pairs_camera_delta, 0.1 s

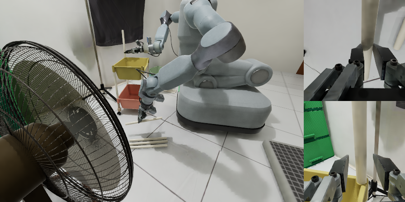R -232 -427 1146, -98 20 -7, -16 -49 86, 36. L -86 133 861, -30 71 63, 17 70 -70, 15. Camera 657, 0 -87 -50

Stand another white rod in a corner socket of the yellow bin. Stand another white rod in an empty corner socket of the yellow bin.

R: position x=+6 y=+0 z=+0 rotation rx=+0.1 ry=-0.1 rz=+0.0 grip=+4 | L: position x=-25 y=-66 z=-9 rotation rx=+7.0 ry=-0.1 rz=-4.6 grip=-15
